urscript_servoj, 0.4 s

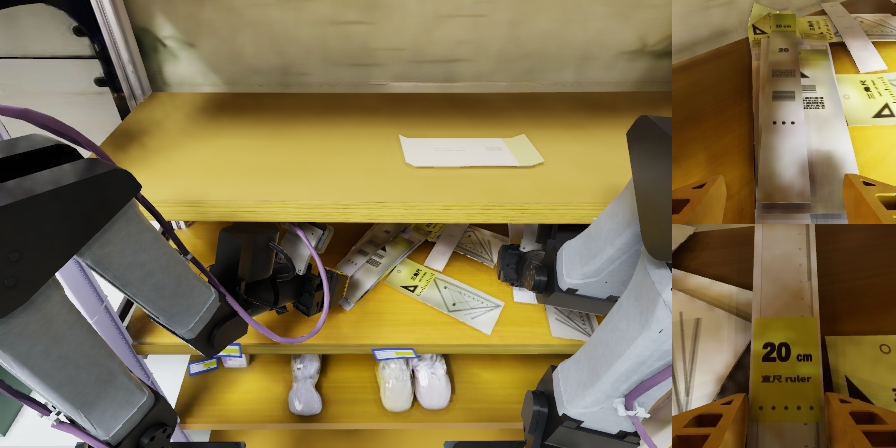R joints -15 89 18 32 1 -4, 329 -318 18, 76 -21 -62, -22 -97 5, 34. L joints -32 87 12 49 9 0, 279 27 57, 68 -61 -42, -64 -76 7, 55. Camera -155 6 526, 76 1 -65, 0 -100 -1
servoj([-0.2614, 1.5584, 0.3208, 0.5656, 0.0098, -0.0629]) # right
rq_move(162) # right
servoj([-0.5498, 1.5168, 0.2168, 0.8615, 0.1634, 0.0011]) # left
rq_move(105) # left

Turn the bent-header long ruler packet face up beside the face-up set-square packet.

servoj([-0.2614, 1.5687, 0.3208, 0.5822, 0.0098, -0.0622]) # right
rq_move(130) # right
servoj([-0.5712, 1.6023, 0.2942, 0.7640, 0.1403, 0.0377]) # left
